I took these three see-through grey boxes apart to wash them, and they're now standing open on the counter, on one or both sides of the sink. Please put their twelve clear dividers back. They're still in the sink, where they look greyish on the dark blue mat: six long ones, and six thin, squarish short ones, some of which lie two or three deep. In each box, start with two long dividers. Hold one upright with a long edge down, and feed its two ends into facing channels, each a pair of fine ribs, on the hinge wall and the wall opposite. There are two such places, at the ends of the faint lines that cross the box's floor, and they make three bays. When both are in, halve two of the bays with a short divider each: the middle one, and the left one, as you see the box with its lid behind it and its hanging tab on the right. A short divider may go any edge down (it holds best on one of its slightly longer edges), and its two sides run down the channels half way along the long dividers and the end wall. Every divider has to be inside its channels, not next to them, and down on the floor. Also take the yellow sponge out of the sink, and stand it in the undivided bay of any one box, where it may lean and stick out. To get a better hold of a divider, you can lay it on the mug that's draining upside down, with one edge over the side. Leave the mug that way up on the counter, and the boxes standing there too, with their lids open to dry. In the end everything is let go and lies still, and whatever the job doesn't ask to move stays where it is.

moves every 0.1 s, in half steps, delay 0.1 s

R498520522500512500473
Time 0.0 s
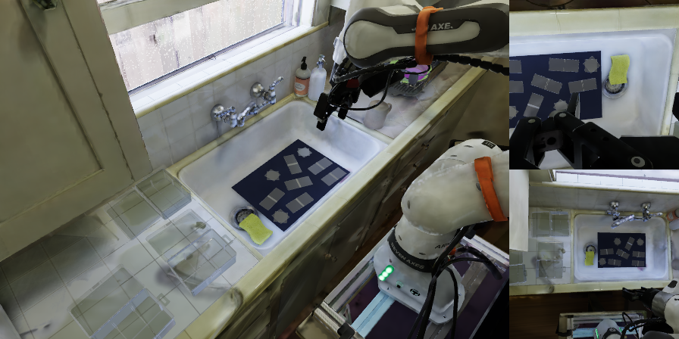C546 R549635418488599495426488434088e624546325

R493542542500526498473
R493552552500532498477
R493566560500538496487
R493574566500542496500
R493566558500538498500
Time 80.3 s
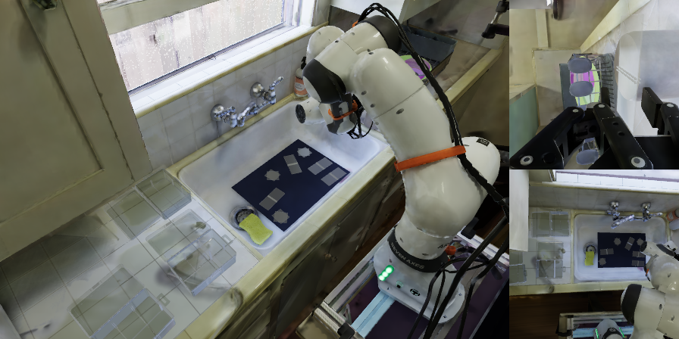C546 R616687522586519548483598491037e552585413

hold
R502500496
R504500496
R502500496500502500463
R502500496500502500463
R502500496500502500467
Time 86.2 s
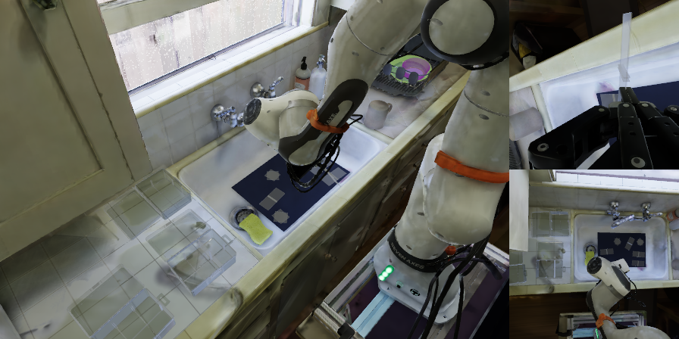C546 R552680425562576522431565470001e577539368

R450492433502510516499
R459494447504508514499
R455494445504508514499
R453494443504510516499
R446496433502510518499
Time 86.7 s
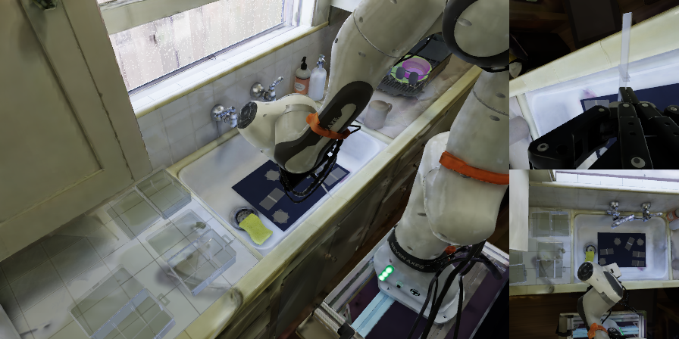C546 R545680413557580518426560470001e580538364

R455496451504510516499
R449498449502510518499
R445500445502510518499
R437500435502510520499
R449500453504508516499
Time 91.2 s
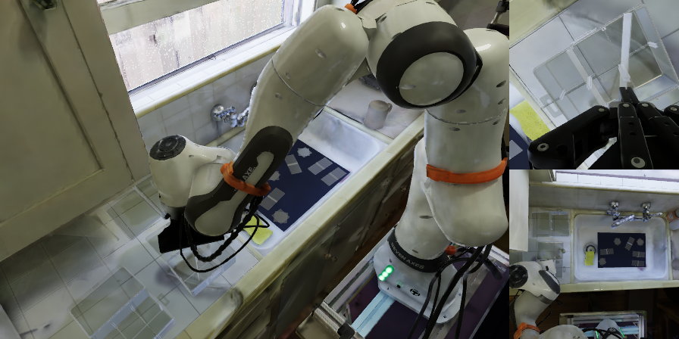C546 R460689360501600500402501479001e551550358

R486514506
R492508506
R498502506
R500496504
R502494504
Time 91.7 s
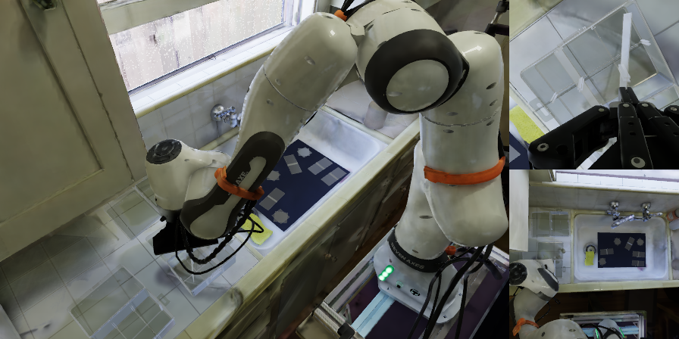C546 R457691361500600500402500481001e548552358

R504494502
R506496502
R506496500
R506496500
R506496500
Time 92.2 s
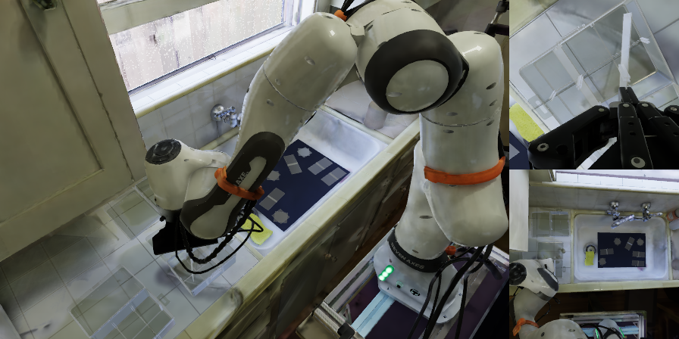C546 R457691361500600500402500481001e549551358

R506496500
R506496500
R506496500
R506496500
R506498500
R506500500
R504500500
hold
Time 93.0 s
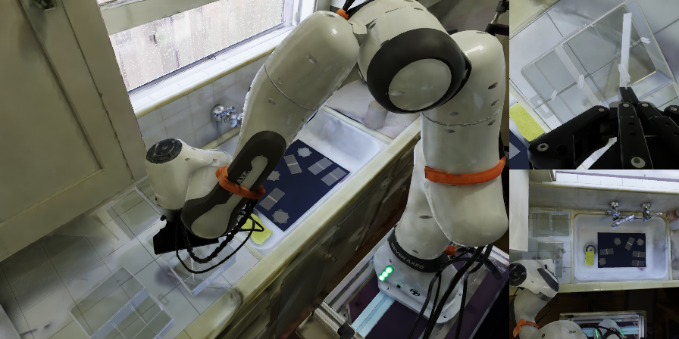C546 R458691361500600500402500481001e549551358

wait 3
R500508502498500496499
R500514504498500492499
R500522504498500492499
R494528504498500494499
R490532502
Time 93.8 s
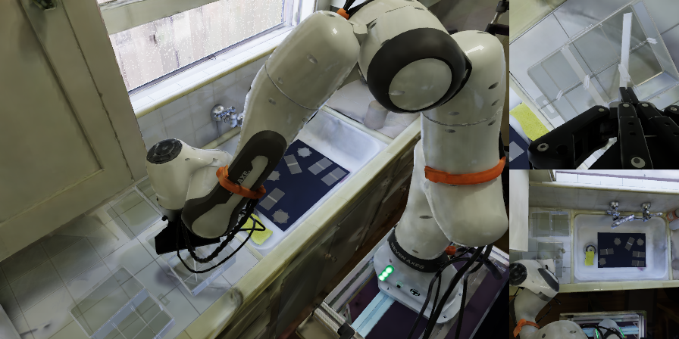C546 R459692362502600500402502481001e549551358

R488536502
R484530502
R480524502
R478518502
R474514499498484502499
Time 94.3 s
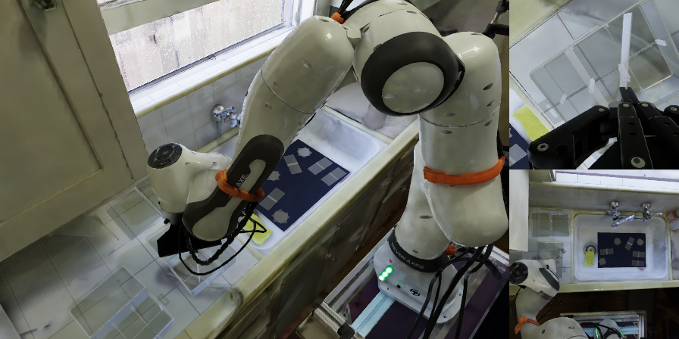C546 R461694362504600500402504481001e547552358

R472514497498468502499
R474514497498452500499
R476514495498446500499
R476512495498442500499
R478512496498442500499
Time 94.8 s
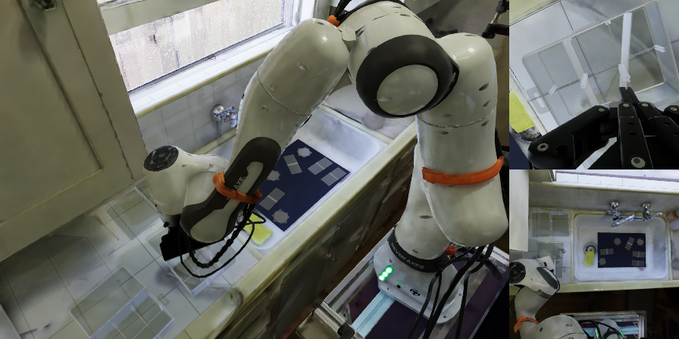C546 R458695361504600502409504459001e546553359

R478510496498440500499
R480510494498440500499
R482510496496456498499
R486510498496472498499
R488510500496484498499
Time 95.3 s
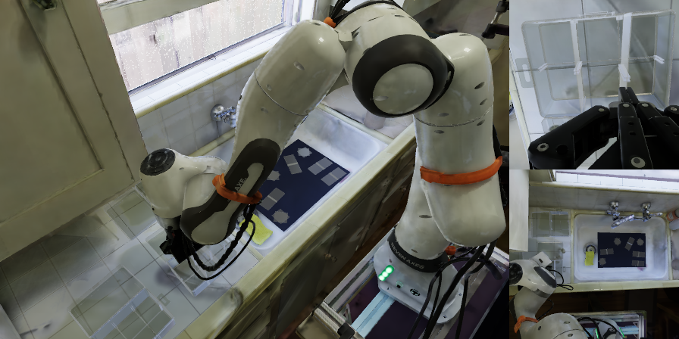C546 R456695360503600503424504435001e545554360

R490510500498490498499
R490508498498492498499
R490508498498494498499
R492506498
R496506500
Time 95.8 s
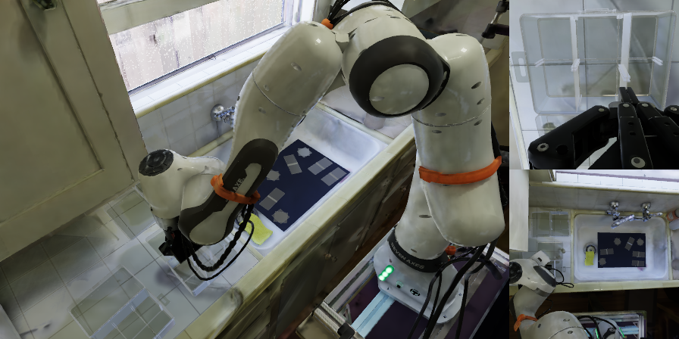C546 R455696360503600502427504432001e544555360

R498502502
hold
hold
hold
hold
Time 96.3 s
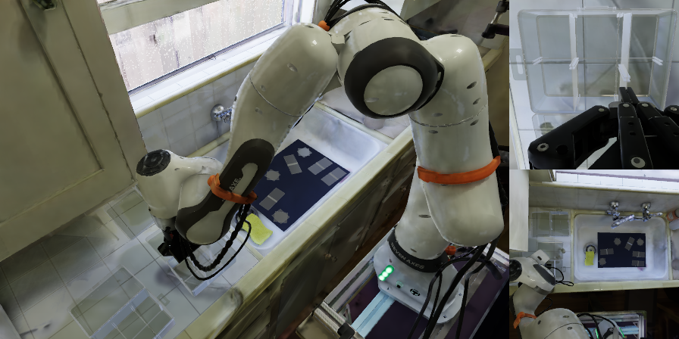C546 R455697360504600502428504431001e543556361

R504500500
R506504498500498502499
R506504498
R506504500
R506504500
R506504500
R506504500
R506504500
R504504500
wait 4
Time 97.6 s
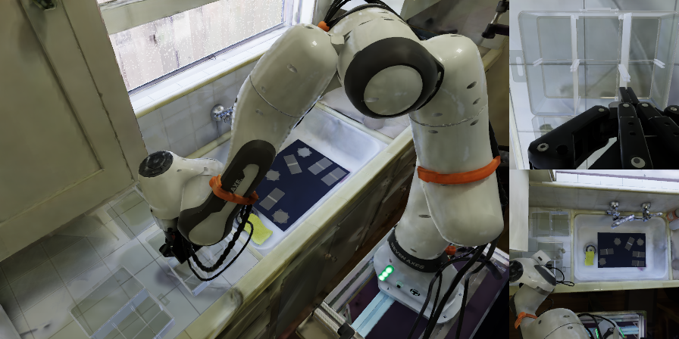C546 R456698360503600502428503431001e543556361

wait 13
R502502500
hold
hold
hold
hold
hold
R500504500
R500506500
R500506500
R498504500
R498504500
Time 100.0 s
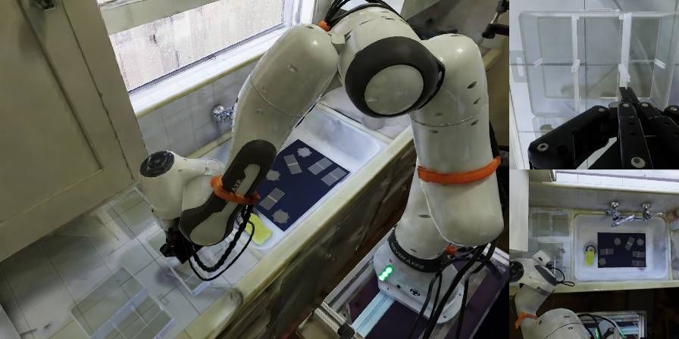C546 R456698361503600502428503431001e544556361

R496504500
R496504500
R496504500
R496504500
R496504500
R496504498
R496504498
R498504498
R498504498
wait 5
R498500500
R496500500
hold
R496498500
R496498502
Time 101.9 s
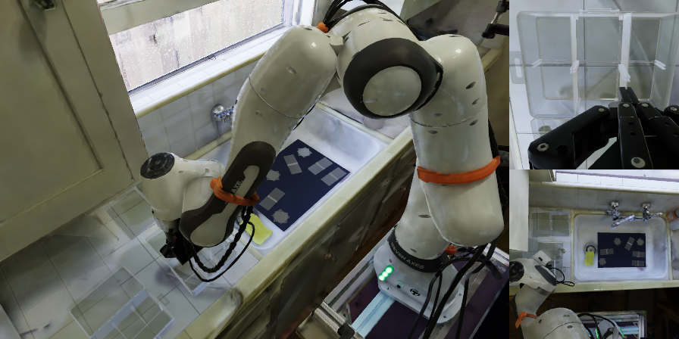C546 R456698360503600502428503431001e543556361

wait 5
R502502498
R504502498
R504502498
hold
hold
hold
R502502502
R502504502
R502504502
hold
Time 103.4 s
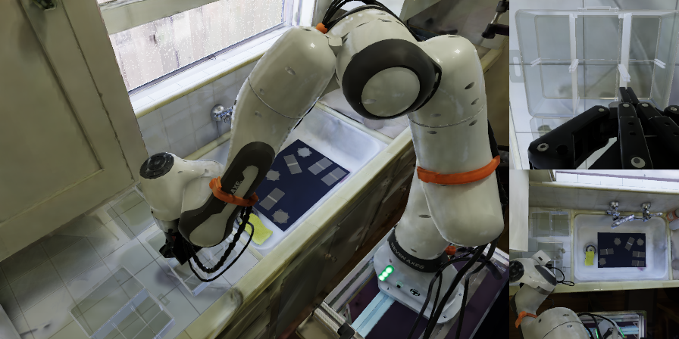C546 R455699361503600502428503431001e543556361

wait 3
R500502500
R498504500
R498506500
R498506500
R498504500
hold
hold
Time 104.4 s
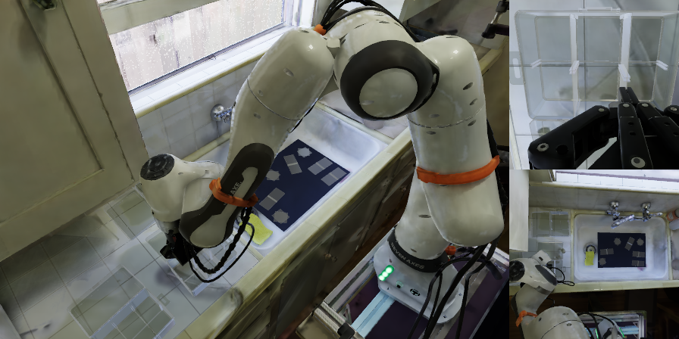C546 R456700360503600502428503431001e542557361

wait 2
R498506498502500498499
R498512498
R498516498504500494499
R498518498504502494499
R498518498506502494499
R498518498506502492499
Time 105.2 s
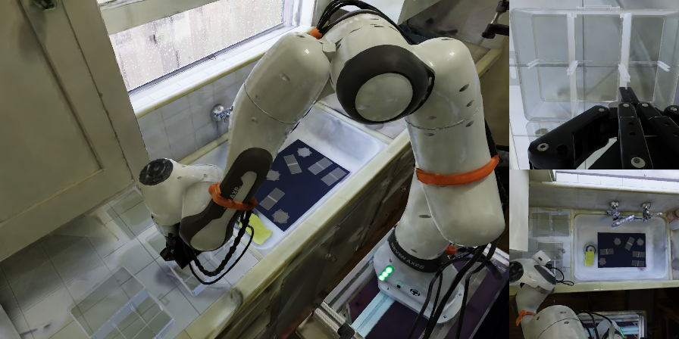C546 R455702360504600504428505431001e540558360

R500514498506500492499
R500512498504500492499
R502510500504500492499
R502508500504502492499
R504508500504502492499
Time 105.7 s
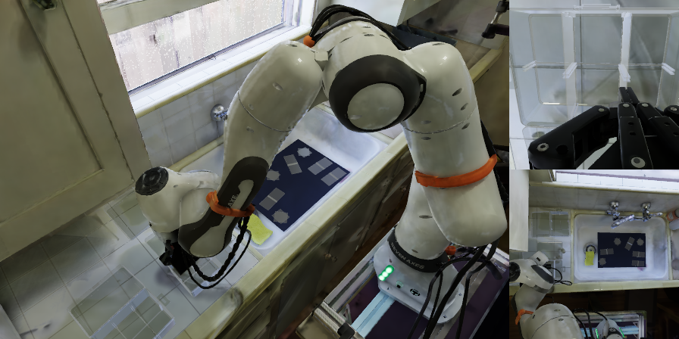C546 R455705360506600506428509431001e538560359

R504508500502502492499
R504504500502502494499
R504504500
R504504500
R506504500
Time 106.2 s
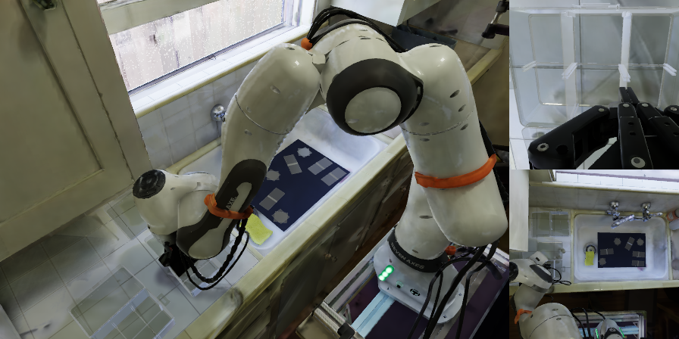C546 R454705360507600507428510431001e538561359

R506504500
R506504500
R506504500
R506504500
R506504502
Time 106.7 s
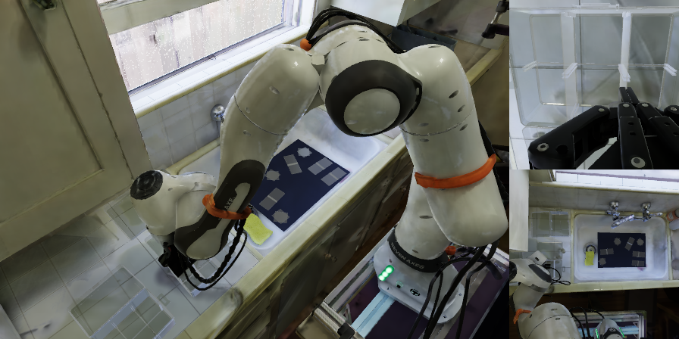C546 R454705360508599508428511432001e537562358

R506504502
R506504500
R504504500
R504504500
R504504500500500498517
R504504500500500498517
R502502500500500500514
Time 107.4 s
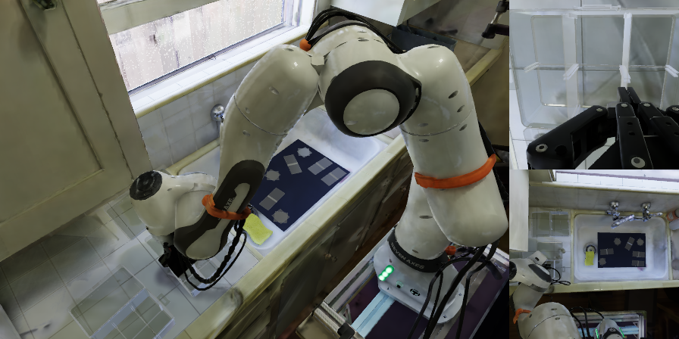C546 R456707360510599508428513432014e537562358

R494494500
R488486500
R488484500
R492486500
R496490498
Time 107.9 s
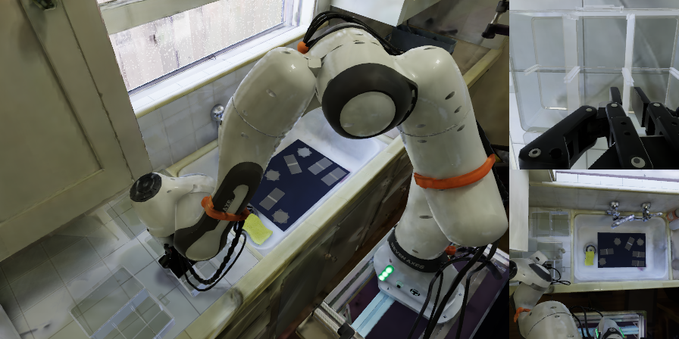C546 R455707360510599508428513432018e536563358

R500492498
R502494498
R504498500
R506476500
R506454500
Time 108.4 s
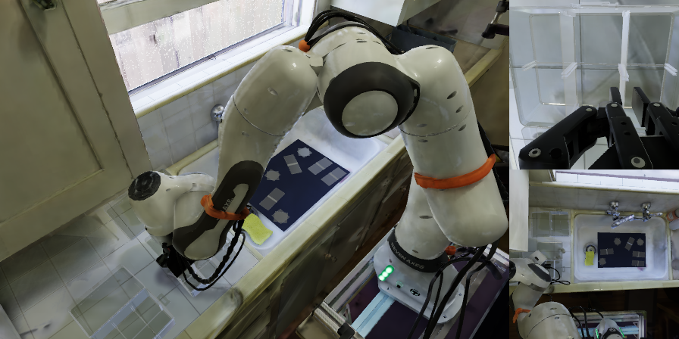C546 R454706360509599508428512432018e538561358

R512434500
R520422498498504498500
R550428495498516498540
R576438490496530498540
R600450486494542498539
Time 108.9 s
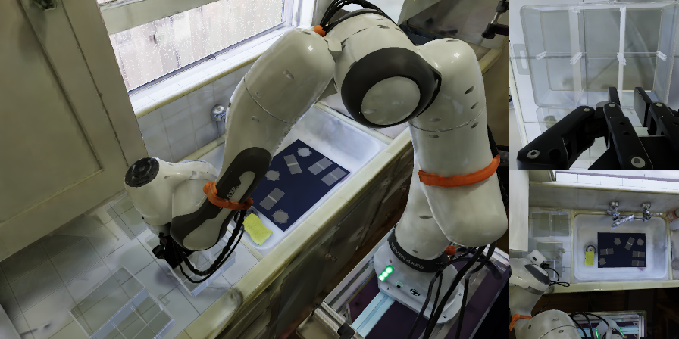C546 R455694361507599508424511436031e544555358

R614458485494548498530
R594468488496538498520
R592468490496540500510
R592468488496544502500
R574476490496536502500
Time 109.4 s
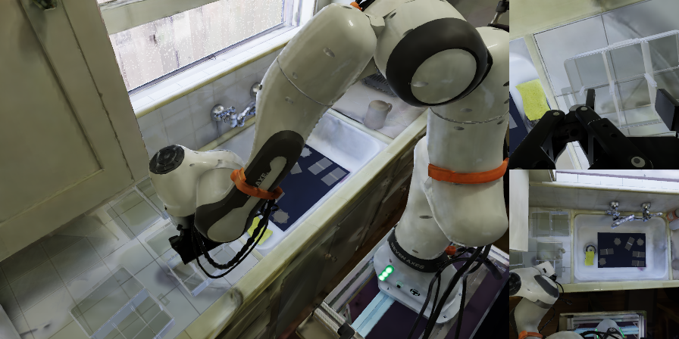C546 R471688359510599505410511457061e556547357

R578476492496540504500
R582476496496544504500
R588480502496552506500
R592484510496556506500
R588492518498556506500
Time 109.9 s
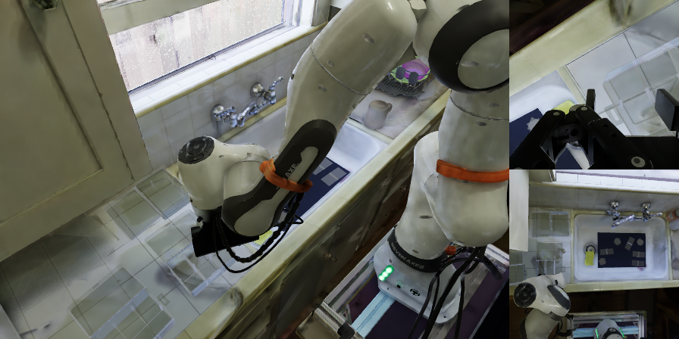C546 R484686359510600503403510480061e566542356

R581498526498558506500
R571510538498558506500
R563518547498558506500
R555530559498558506500
R546538567498558506500
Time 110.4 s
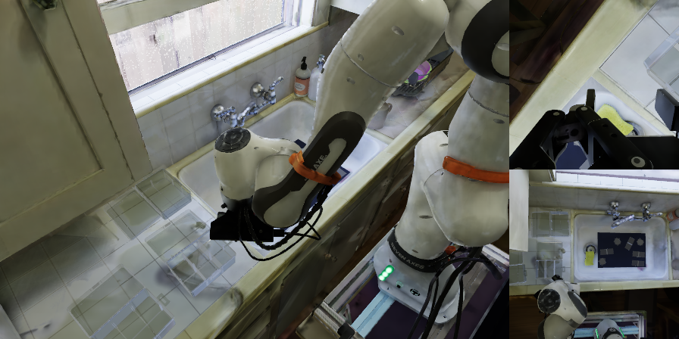C546 R498688367507600500402507518061e574539358

R538546573498556506500
R532550575500556504500
R521544558500542504500
R517548558500542502500
R517554562500544502500
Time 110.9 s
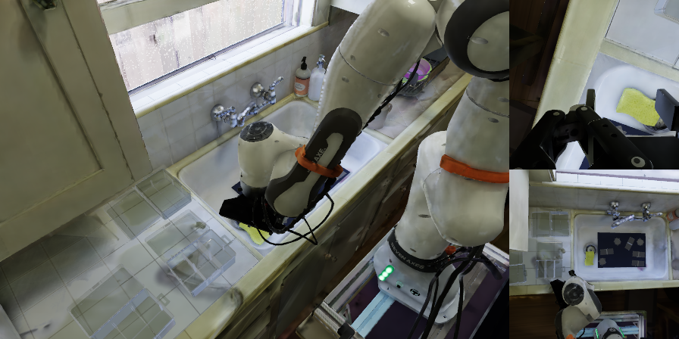C546 R505695379504600499412504547061e573540361

R511546552498538502500
R515552562500540502500
R516556568500544502500
R513548556500536502500
R517552562500540500500
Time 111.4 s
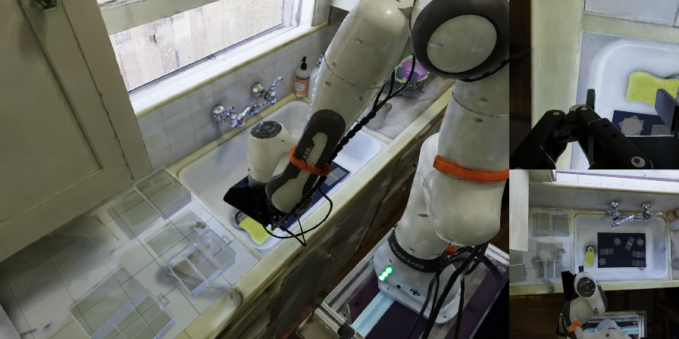C546 R509702389502600498426503567061e566542365

R516556568500544500500
R511548558500536500500
R510554568502538500500
R510558574502542502500
R507550562502536502500
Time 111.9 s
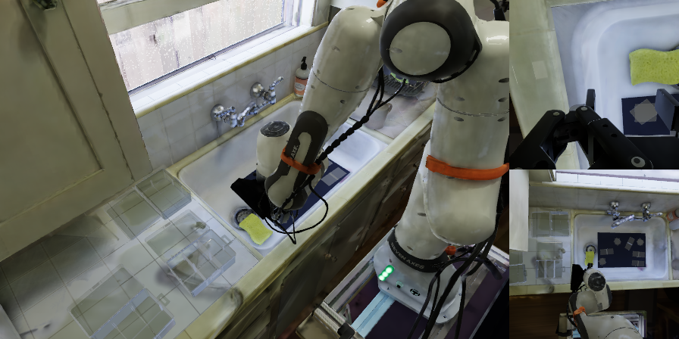C546 R514709399501600499443501582061e560546370

R508556568500540500500
R508560570500544500500
R503552558500536500500
R507558564500538502500
R509564566500542502500
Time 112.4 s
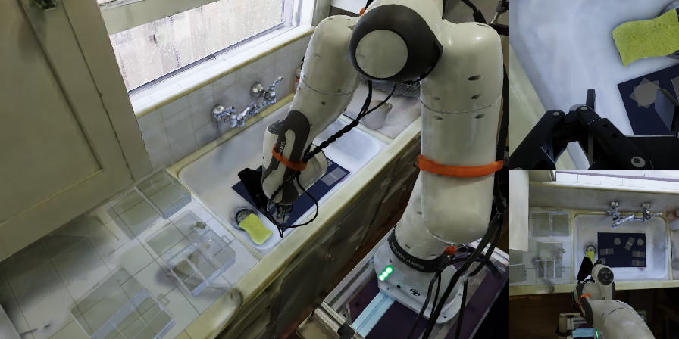C546 R518716410501600500463500593061e554552377

R505554556500536502500
R509560562500540500500
R509564566500544500500
R503556554500538502500
R507562562500540502500
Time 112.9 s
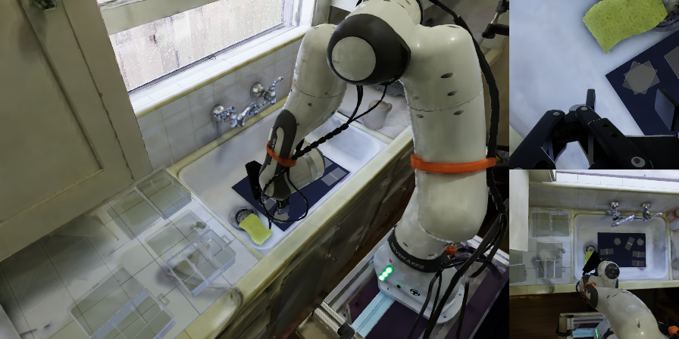C546 R522724421501600501487499599061e550558385

R509568566500542502500
R505558554500536502500
R505568552500532502500
R501574544500530502500
R499574536500526502500
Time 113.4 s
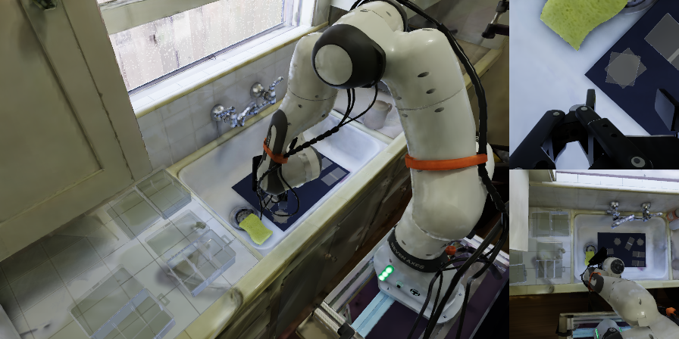C546 R525732430501600503507497600061e547566392

R497574528500520502500
R494570520498514502500
R492562512498512502500
R492554510498510502500
R492546508498508502500
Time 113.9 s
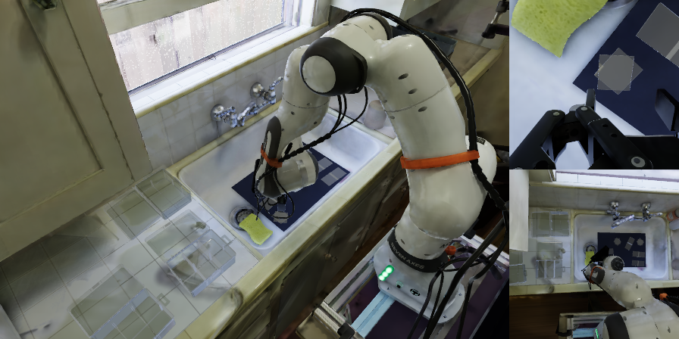C546 R526741433502600503514497599061e544574398

R492542508498508502500
R492540506498506504500
R492538506500506504500
R494538506498506504500
R496532504498506502500
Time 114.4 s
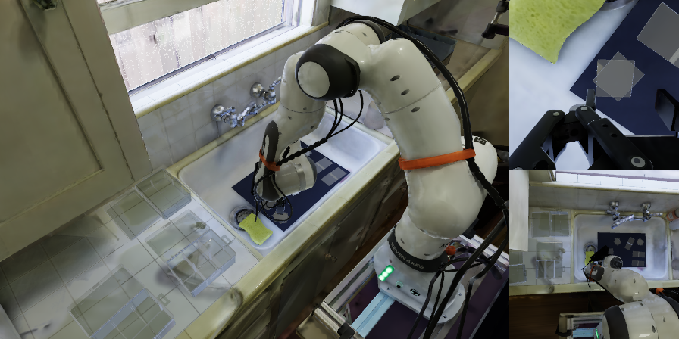C546 R525744434502600503516497599061e543577400

R494526504498506502500
R494522504
R494518502
R494518502
R494518502
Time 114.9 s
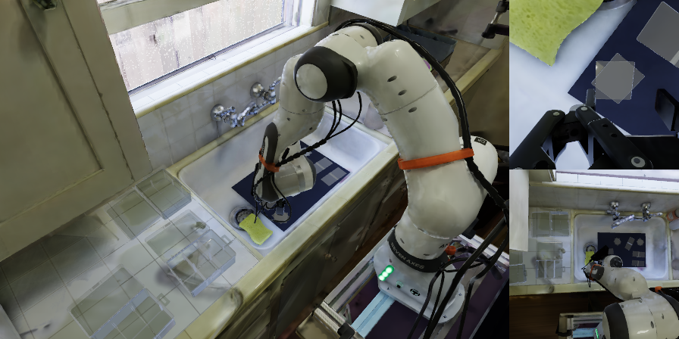C546 R525746434502600503517497599061e543579401

R496516502
R498512502
R500508502
hold
hold
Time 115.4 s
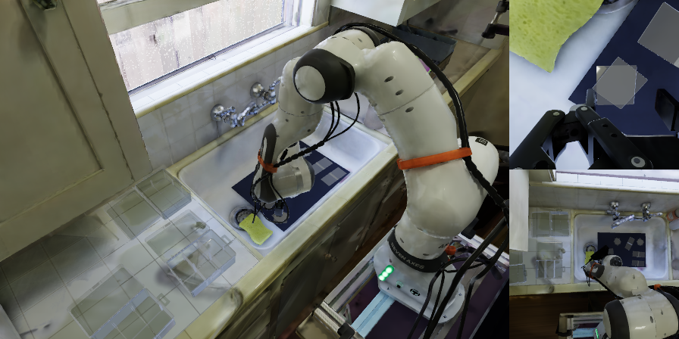C546 R525748435501600502520498598061e543581403

R500496500
R500496498
R500496498
R502496498
R502496498
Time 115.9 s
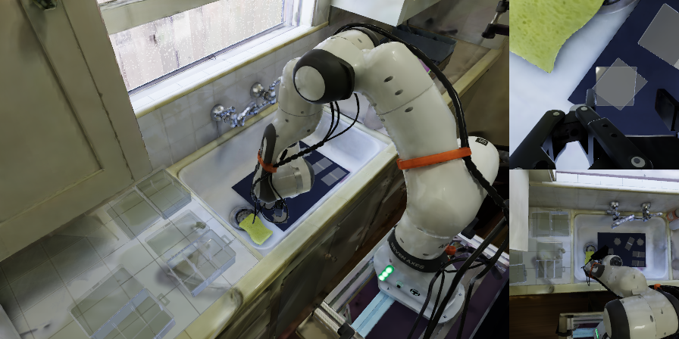C546 R525748435501600502518498598061e543582403

R502496498
R502496498
R502496498
R502496498
R502496498
R502496498
R502496498
R502496498
R502496498
R504512498500500500495
R506528496500500500495
R506528496
R506540496
R506546498
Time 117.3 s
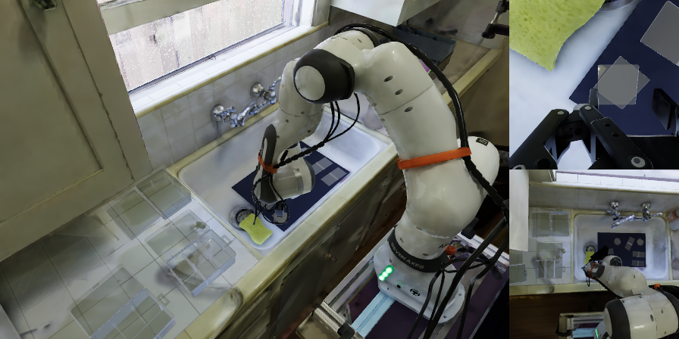C546 R525749434501600502518498598056e543582404

R504546500
R500546504
R496544508
R492542510
R492542510
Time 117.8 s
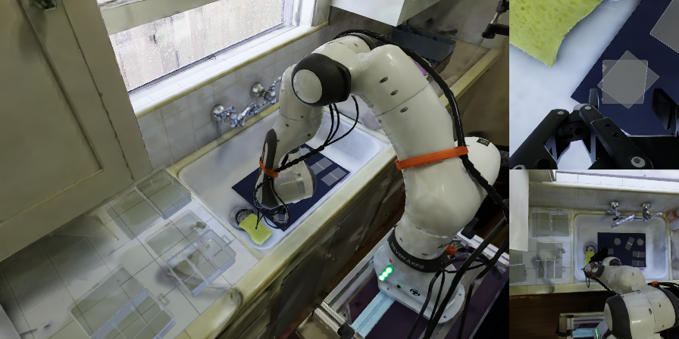C546 R527753433502600502518498598056e542586405

R492540510
R492538508
R492538508
R492532508
R492528508
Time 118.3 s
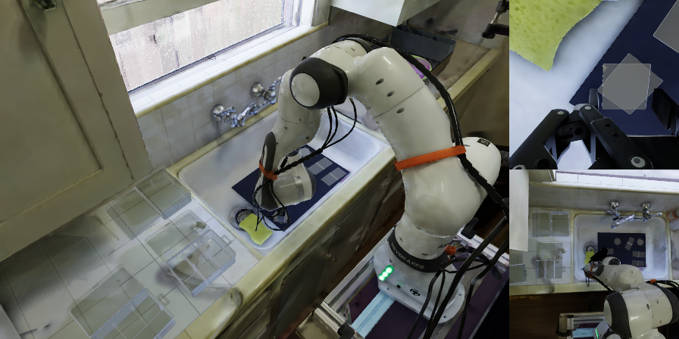C546 R527756433502600502518498598056e542588406

R494526508
R494524508
R494522508
R494520506
R496516504
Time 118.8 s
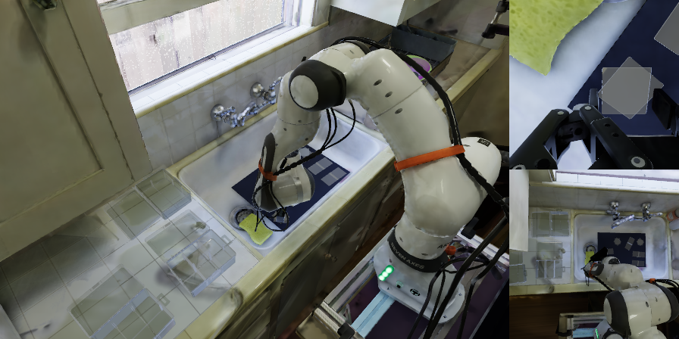C546 R526758433501600502518498598056e542590407

R498510502
R498504500
hold
R500496500
R500494500
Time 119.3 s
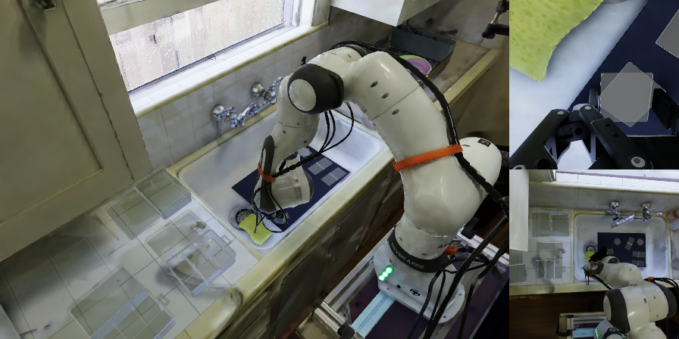C546 R526760434501600502518497598056e541592408

R502494500
R502494500
R502494500
R502494500
R502494498
R502494498
R502494498
R502494498
R502496498
R504496496
R504498496
R502498496
hold
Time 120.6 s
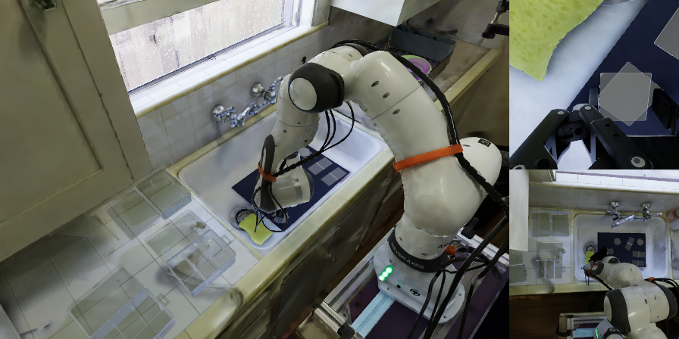C546 R526759434501600502518497598056e542592408

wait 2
R500506500
R500510500
R500516500
R500520500
R500520500
R500520500
R500518500
R498518502
R498516502
R496514506
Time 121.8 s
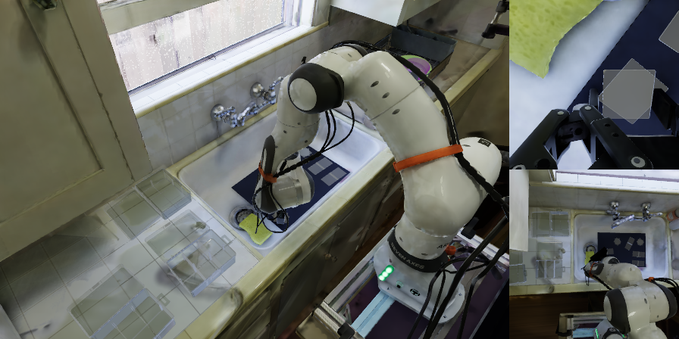C546 R527760433501600502518498598056e542592408

R494510506
R494508506
R494508506
R494508506
R494504506
R494502506
R494502506502502502460
R494502506502502502460
R494502504500502500460
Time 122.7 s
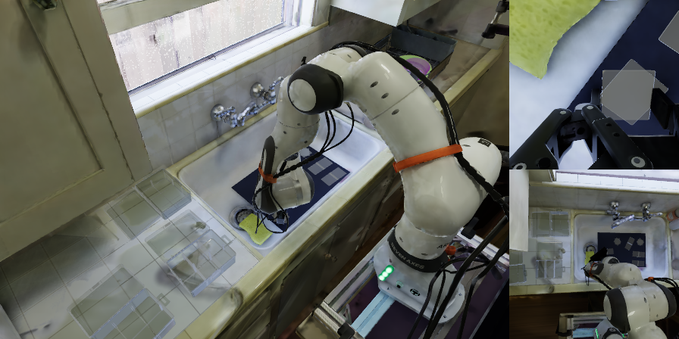C546 R526760434501600502518497598045e541593408

R498506500500500500460
R498506500500500500460
R498506500500500500460
R498506500
R498506500
R498506500
R498506500
R498506500
R498506500
R498506500
R498506500
R498506500
R498506500
R498506500
R498506500
R500474506500496500490
R504440514500492500490
R511412536500480500490
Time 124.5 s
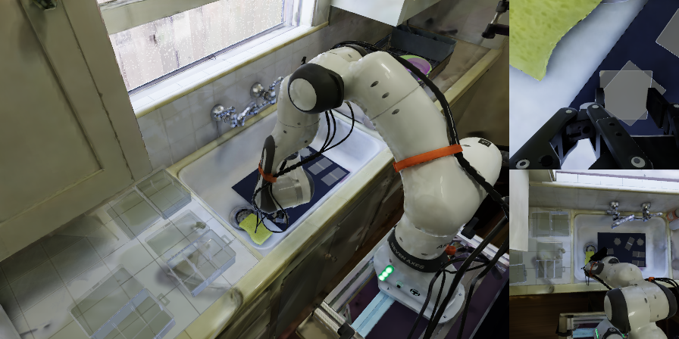C546 R526760434501600503518497598045e543590408

R521386552498470500490
R534372567496458498490
R544366575496452498490
R552368577494446498490
R552372575494444498490
